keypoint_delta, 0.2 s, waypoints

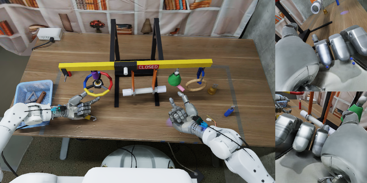R 161 761 405, -52 -24 82, 48 -87 4, 45, tips -60 -133 237, -57 -186 236, -27 -142 137, -6 -144 132, 16 -145 128. L -210 878 477, 86 -38 34, 45 88 -13, 44, tips -52 143 228, -51 198 229, -21 153 128, -1 156 123, 20 157 118. Camera 1015, 0 87 50, 100 0 0

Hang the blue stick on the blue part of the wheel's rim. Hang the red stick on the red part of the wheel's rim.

R532504492504510505496496498t500499500i500501500 L494496507501509495512513491m500500500l500500500
